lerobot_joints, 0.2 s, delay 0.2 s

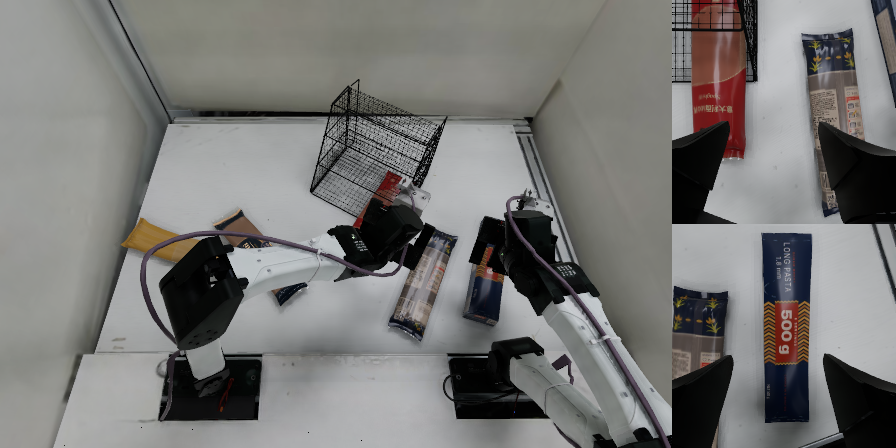R joints 8 46 36 -37 20 20, 229 -318 126, 67 -26 -70, -34 -94 2, 87. L joints -62 103 74 -12 -23 -19, 272 -92 126, 66 -43 -61, -54 -84 1, 87. Camera -109 45 854, 50 0 -87, -1 -100 0
{"right_j1.pos": 8.4, "right_j2.pos": 46.3, "right_j3.pos": 35.8, "right_j4.pos": -37.4, "right_j5.pos": 20.0, "right_j6.pos": 20.4, "right_grip.pos": 99, "left_j1.pos": -62.3, "left_j2.pos": 103.4, "left_j3.pos": 73.9, "left_j4.pos": -12.0, "left_j5.pos": -23.2, "left_j6.pos": -18.8, "left_grip.pos": 100}

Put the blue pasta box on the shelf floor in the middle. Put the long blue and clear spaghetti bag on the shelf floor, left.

{"right_j1.pos": 8.4, "right_j2.pos": 46.0, "right_j3.pos": 36.2, "right_j4.pos": -37.7, "right_j5.pos": 20.0, "right_j6.pos": 20.4, "right_grip.pos": 100, "left_j1.pos": -71.7, "left_j2.pos": 112.2, "left_j3.pos": 85.6, "left_j4.pos": -23.6, "left_j5.pos": -33.1, "left_j6.pos": -31.5, "left_grip.pos": 100}
